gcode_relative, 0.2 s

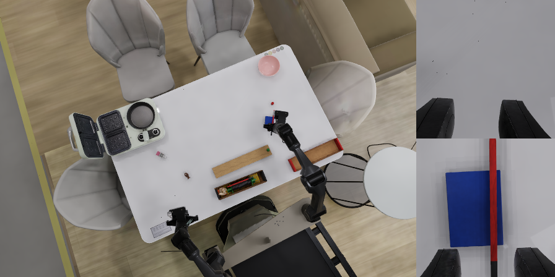R 505 -312 76, 27 -15 -95, -53 -85 -2, 33. L 286 341 159, 35 -11 -93, -27 -96 1, 25. Camera 401 135 1497, 13 -5 -99, -42 -91 -1

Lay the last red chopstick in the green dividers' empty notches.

T1 G91 G1 X-0.1 Y-0.3 Z-0.4 A0.0 B-0.1 C0.2 S34.4
T2 G91 G1 X0.0 Y0.0 Z0.0 A0.0 B0.0 C0.0 S26.2
